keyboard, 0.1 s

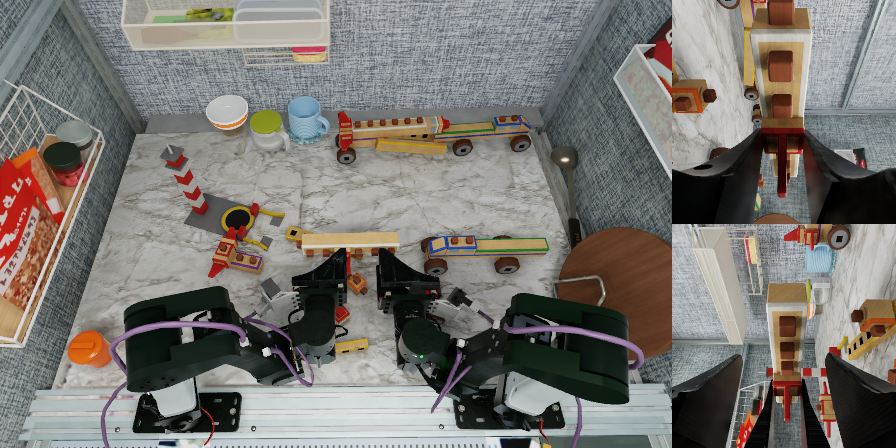R 81 710 359, 0 -1 100, 0 100 1, 69. L -10 712 372, -1 0 100, 0 -100 0, 31. Camera 859, -2 84 54, 100 2 0

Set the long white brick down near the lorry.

R> a6 w6 L> x31
